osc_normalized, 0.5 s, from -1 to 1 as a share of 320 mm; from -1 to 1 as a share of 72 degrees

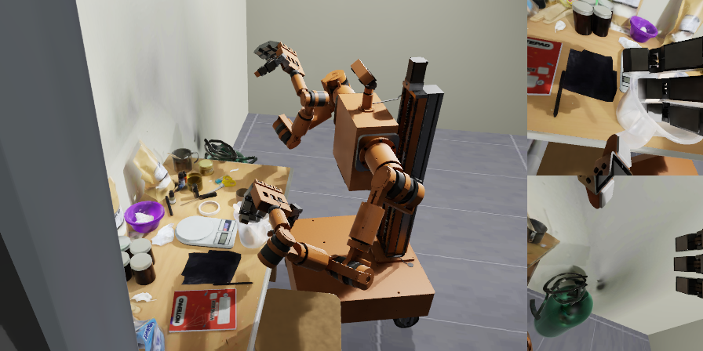R 379 -403 416, 77 -3 -64, 33 87 36, 114, tips -129 -30 147, -227 -162 111, -203 -195 109, -175 -220 96. L 449 380 137, 34 27 -90, 76 -65 9, 20, tips -134 60 128, -141 112 121, -106 125 107, -63 131 103. Camera 580 1623 1223, -9 -82 -56, -99 10 0

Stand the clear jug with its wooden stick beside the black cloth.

[0.000, 0.000, 0.000, 0.000, 0.000, 0.000, -1.00, 0.000, 0.000, 0.000, 0.000, 0.000, 0.000, 0.000, 0.000, 0.000, 0.000, 0.000, 0.000, 0.000, 0.001, -0.066, 0.001, 0.000, 0.002, 0.70, 0.000, 0.000, 0.000, 0.000, 0.000, 0.000, 0.000, 0.000, 0.000, 0.000, 0.000, 0.000]
